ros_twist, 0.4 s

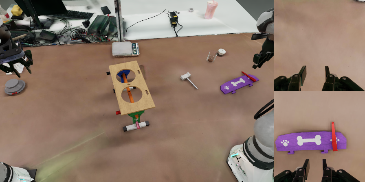R 463 -764 148, -9 7 -99, 26 -96 -9, 30. L 386 442 305, 0 0 -100, -41 91 0, 42. Camera -202 3 857, 62 -6 -79, -10 -99 0

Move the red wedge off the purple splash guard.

right_twist: {linear: {x: 0.009, y: -0.077, z: -0.029}, angular: {x: -0.13, y: -0.03, z: 0.02}}
right_gripper: {position: 0.030}
left_twist: {linear: {x: 0.000, y: 0.000, z: 0.000}, angular: {x: 0.00, y: 0.00, z: 0.00}}
left_gripper: {position: 0.042}
